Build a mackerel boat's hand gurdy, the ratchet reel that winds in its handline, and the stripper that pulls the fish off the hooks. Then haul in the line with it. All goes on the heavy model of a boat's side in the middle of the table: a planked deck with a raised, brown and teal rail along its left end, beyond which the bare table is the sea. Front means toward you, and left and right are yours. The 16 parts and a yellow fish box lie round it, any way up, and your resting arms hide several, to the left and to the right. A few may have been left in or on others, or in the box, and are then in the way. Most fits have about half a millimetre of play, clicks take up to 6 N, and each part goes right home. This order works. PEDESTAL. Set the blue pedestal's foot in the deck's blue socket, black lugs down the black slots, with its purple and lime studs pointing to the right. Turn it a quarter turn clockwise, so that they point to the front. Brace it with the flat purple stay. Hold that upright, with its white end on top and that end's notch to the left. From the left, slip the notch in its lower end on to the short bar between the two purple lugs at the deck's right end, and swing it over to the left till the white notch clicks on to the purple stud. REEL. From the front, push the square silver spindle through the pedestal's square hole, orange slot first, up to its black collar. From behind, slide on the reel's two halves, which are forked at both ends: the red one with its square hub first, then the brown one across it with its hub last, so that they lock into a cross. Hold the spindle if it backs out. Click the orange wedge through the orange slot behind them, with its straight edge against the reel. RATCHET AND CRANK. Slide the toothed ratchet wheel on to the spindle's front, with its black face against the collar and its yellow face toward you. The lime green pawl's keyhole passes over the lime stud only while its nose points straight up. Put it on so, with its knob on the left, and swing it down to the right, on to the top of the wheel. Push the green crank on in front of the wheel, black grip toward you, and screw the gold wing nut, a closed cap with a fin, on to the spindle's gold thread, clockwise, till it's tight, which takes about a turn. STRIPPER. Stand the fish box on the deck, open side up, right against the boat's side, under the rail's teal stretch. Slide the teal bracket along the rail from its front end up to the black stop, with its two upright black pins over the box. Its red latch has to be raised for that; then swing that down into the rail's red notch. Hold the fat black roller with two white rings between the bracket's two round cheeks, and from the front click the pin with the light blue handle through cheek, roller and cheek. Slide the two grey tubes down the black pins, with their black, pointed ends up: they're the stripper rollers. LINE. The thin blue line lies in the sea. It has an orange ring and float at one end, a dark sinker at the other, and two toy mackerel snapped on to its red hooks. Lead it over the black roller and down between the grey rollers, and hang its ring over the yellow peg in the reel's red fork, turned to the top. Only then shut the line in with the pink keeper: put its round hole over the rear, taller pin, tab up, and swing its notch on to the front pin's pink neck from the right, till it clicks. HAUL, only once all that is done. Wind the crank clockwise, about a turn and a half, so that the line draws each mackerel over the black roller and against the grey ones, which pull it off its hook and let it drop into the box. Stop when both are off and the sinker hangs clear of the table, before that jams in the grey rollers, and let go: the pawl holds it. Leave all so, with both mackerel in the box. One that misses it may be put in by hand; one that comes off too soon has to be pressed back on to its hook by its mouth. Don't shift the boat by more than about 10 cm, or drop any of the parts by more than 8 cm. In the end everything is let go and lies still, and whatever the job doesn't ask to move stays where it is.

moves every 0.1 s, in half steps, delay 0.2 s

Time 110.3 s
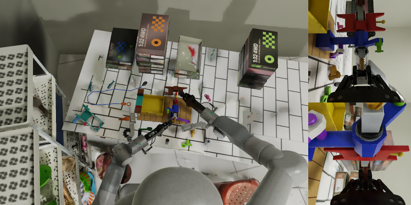C568 R536785380427503569498400503008e615728284 L525783340582503556502400501018e446775228

hold
hold
hold
hold
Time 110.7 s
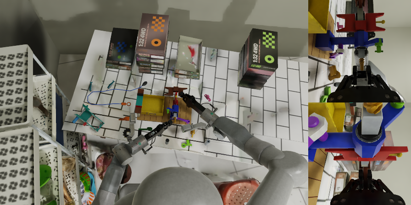C568 R536785379427503569498400503008e615728284 L525783341582502557502400501018e446775228

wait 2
L510500511
L521500521
L518498516
L518498514500502500500
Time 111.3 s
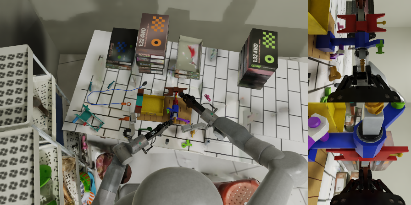C568 R537785379427503569498400503008e615728284 L526784342582502557502400501018e446775230

L518500516e498500527
L520498517e496500529
L512502511
L507502509
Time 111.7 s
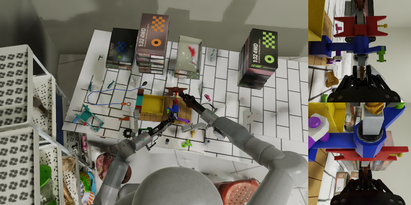C568 R537785379427503569498400503008e615728284 L530783345583502556502400501018e447776234

L506500511
L508498513
L507498507
L505500509e490498517
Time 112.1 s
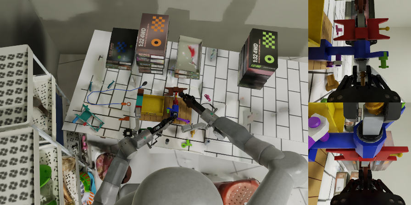C568 R537785379427503569498400503008e615728284 L531784347583502556502400501018e447775237

L504502512e487496520
L499502510
hold
hold
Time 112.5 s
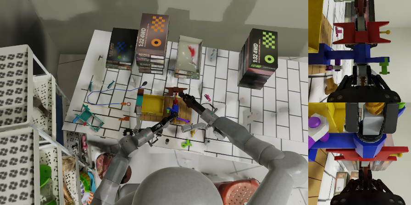C568 R537785379427503569498400503008e615728284 L532784349583502556502400501018e446775240

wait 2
R501500496502502498493
R503500492504506497493
R502500488
R500500486
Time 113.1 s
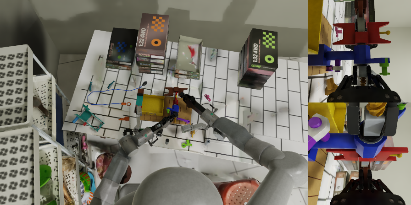C568 R537785379428503570498400502008e616728283 L532784349583502556502400501018e446775240

R501498490
R499500492
R497500490
R496500488
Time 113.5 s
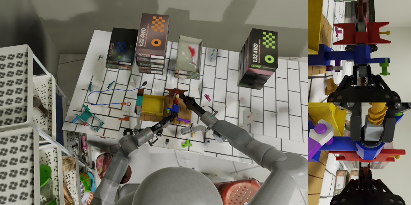C568 R537785376430503571497400502008e617728282 L532784349583502556502400501018e446775240

R494500489
R491502491
R489502491
R489502491
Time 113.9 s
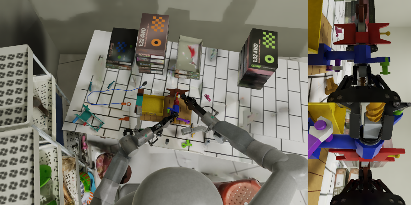C568 R538784376430503572497400501008e618727281 L532784349583502555502400501018e446775240

R489502491
R491502491
R491502491
R491502493
R491502493
R491502493
R491502493
R491502493
R491502493
R493502493
R493502495
R493502495
R493502495
R493502495
R495502495
R495502495
R495502495
R495502495
R496502497
R496502497
R496502497
R496502497
R496502497
R496502497
R497502496
R497502496
R497502496
R497502496
R497502496
R497500496
R497500496
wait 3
R499500504502490498493
R499500508504482497493
R501500510504486497493
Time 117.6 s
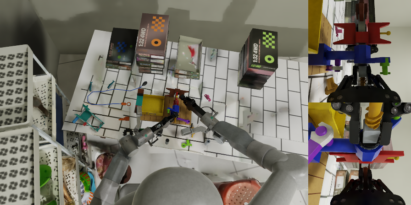C568 R537785375429503570497400501008e618727282 L532784349583502555502400501017e446775240

R501500508
R503498506
R503498506
R503498506
